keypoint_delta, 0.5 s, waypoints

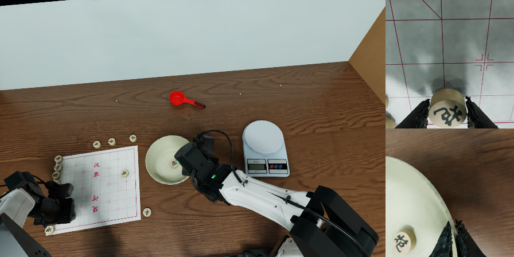R -7 714 299, -17 74 65, 97 25 -3, 6. L -422 786 130, 0 100 2, 99 0 12, 25. Camera 813, -2 87 50, 100 2 0

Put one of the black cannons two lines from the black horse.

R500500500505501500494498501 L499505497496500499505500500
